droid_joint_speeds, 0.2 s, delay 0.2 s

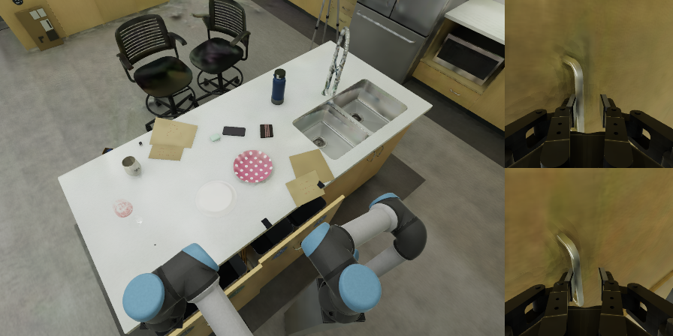R joints -241 22 91 -160 -46 -38, 354 -314 -251, 37 77 -52, -47 -32 -82, 26. L joints -323 20 96 -150 -99 -89, -8 177 -251, 56 61 -56, -46 -32 -83, 26. Camera -127 4 1338, 55 -2 -84, -4 -100 0

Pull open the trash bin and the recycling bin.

[-0.18, -0.01, 0.03, 0.08, -0.13, -0.16, 0.70, -0.01, -0.05, -0.09, 0.14, -0.01, 0.00, 0.70]
